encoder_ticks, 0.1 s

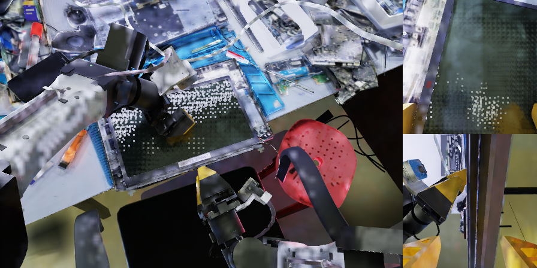R joints 72 146 63 79 59 92, 283 22 22, 97 23 -4, -3 -2 -100, 52. L joints -29 139 107 -29 35 31, 450 47 36, 9 -69 -71, -95 -28 16, 94. Camera 157 109 591, 35 -16 -92, -19 -98 10
2868,3711,2765,2952,2715,3096,52,1716,3627,3268,1724,2443,2405,94

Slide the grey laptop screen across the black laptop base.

2868,3711,2765,2952,2715,3096,51,1676,3567,3161,1760,2482,2368,94
